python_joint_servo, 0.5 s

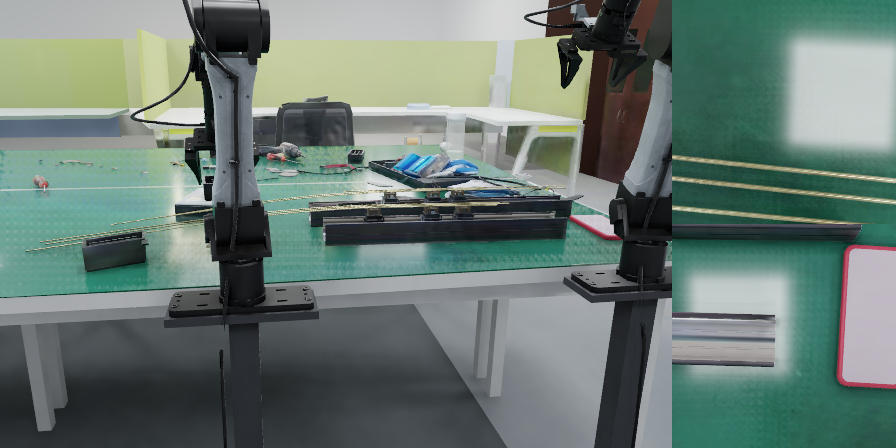R joints -12 76 98 -84 -5 -11, 270 -351 319, 48 -1 -88, 0 -100 1, 98. L joints 7 85 64 -46 1 4, 339 348 138, 39 3 -92, 5 -100 -1, 88. Camera -760 284 344, 95 -14 -27, -14 -99 0
right.servo_j([-0.208, 1.325, 1.715, -1.471, -0.087, -0.183])
right.gripper.move(0.098)
left.servo_j([0.120, 1.477, 1.114, -0.803, 0.018, 0.068])
left.gripper.move(0.088)

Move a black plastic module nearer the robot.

left.servo_j([0.111, 1.081, 0.920, -1.072, 0.039, 0.108])
